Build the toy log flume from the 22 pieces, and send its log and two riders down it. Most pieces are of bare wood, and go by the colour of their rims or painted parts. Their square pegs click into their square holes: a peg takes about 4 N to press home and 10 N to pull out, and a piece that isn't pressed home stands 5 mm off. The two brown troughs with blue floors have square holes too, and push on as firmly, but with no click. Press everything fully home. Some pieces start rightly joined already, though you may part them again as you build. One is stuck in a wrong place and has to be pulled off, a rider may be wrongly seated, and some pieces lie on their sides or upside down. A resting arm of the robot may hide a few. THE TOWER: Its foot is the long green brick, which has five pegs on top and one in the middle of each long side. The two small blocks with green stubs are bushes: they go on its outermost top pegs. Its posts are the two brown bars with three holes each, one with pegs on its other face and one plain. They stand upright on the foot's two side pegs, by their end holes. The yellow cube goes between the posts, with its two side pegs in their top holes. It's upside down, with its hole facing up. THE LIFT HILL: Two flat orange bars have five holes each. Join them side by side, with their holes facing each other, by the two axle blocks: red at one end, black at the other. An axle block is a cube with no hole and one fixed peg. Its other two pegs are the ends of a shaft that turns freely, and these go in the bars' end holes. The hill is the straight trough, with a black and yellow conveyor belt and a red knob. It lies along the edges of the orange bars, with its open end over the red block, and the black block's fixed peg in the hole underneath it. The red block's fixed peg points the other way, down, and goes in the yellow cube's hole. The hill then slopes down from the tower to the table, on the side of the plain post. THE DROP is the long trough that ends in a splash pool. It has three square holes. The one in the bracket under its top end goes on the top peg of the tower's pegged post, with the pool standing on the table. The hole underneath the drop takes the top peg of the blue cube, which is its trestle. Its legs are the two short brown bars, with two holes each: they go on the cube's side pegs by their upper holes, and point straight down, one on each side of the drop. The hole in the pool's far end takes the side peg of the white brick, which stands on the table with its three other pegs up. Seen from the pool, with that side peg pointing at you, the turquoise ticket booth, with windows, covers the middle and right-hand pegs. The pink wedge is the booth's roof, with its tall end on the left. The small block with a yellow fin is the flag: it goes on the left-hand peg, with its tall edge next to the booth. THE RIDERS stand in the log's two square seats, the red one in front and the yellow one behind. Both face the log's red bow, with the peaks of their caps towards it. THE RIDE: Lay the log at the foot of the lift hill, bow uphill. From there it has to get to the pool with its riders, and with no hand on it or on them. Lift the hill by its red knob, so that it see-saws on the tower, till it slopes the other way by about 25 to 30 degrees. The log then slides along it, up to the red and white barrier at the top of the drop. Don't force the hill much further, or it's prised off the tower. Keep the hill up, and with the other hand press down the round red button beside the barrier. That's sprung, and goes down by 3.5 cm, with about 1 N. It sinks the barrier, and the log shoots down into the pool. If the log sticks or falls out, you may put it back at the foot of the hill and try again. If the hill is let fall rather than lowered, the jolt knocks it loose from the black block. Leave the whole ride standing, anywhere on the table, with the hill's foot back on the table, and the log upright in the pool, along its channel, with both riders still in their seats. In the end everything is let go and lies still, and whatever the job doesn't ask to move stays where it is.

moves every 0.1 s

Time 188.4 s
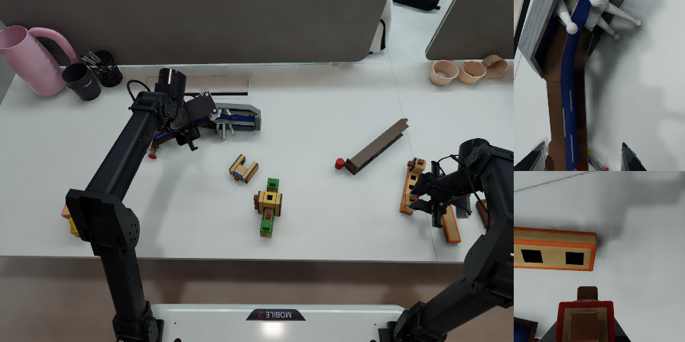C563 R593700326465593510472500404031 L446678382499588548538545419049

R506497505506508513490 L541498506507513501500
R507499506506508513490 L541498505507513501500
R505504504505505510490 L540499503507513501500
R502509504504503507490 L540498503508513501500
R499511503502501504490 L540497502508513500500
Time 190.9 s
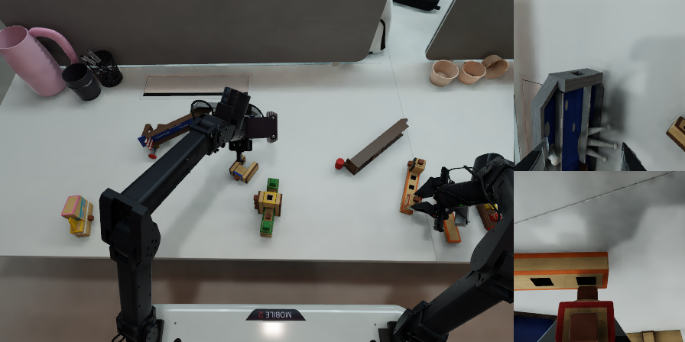C563 R595704328452586520462501407031 L487679379521577560498561421049

L501498501
L501498501
hold
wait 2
L514500496502504500500
L528500491504509500500
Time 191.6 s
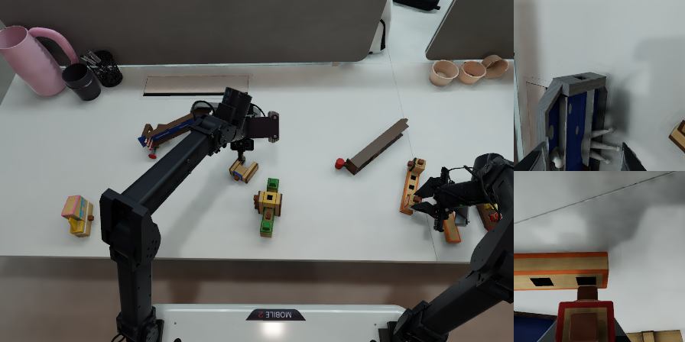C563 R595704328452586520462501407031 L489678379521576561497563422049

L538500487505512500500
L538499486505512500500
L536498487506512500500
L536498486506512500500
L535498484506512500500
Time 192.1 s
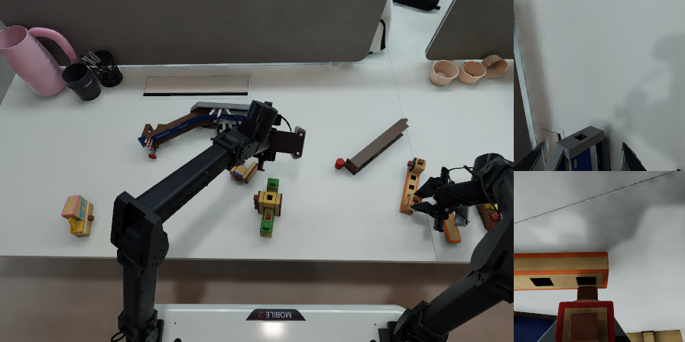C563 R595704328452586520462501407031 L508678371534571562482569430049

L535498483506512500500
L534499482506512500500
L534499482506511499500
L533500481506511499500
L533500480507511499500
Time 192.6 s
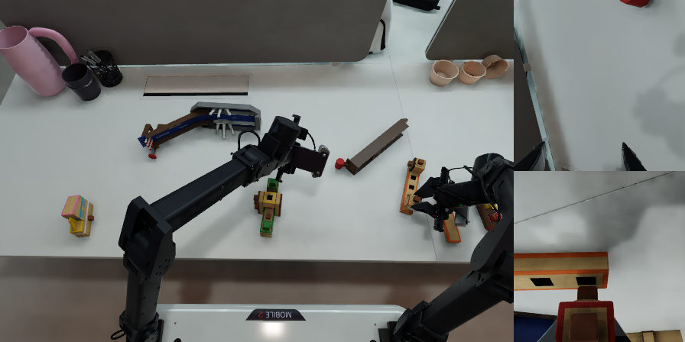C563 R595704328452586520462501407031 L524678362545566561470575441049

L532502479507511499500
L532502479507511499500
L531502479507511499500
L530503478507511499500
L530507476506511499500
